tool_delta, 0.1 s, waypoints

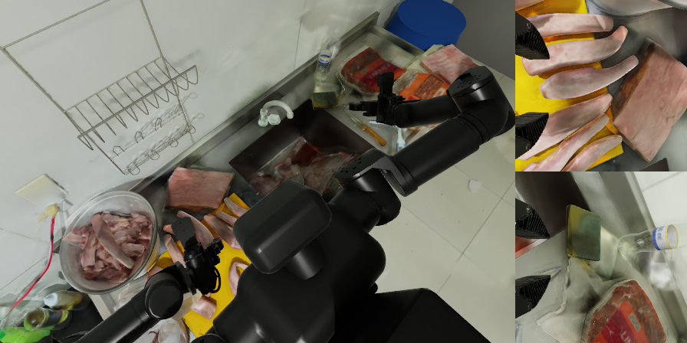R 423 890 774, -19 69 70, 98 8 19, 42. L -167 881 174, -13 91 40, 89 -7 46, 63. Camera 1033, 0 89 46, 100 0 0

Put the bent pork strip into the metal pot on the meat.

R500500500500500500501 L404515512494483502501
